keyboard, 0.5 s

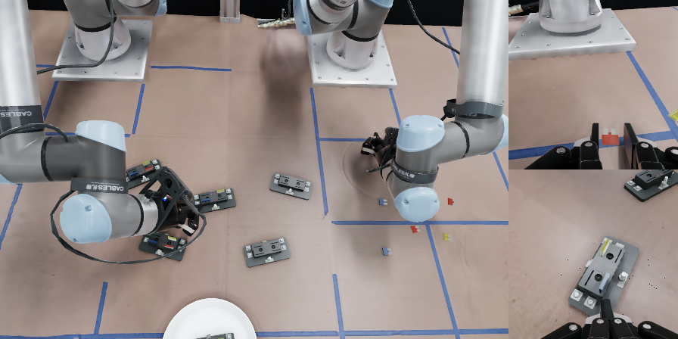R -88 778 341, 47 78 42, 66 0 -75, 0. L 383 776 556, 11 50 86, 99 0 -12, 26. Camera 798, 5 86 50, 100 -6 0

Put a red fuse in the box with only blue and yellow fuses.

L> d1 f4 s1
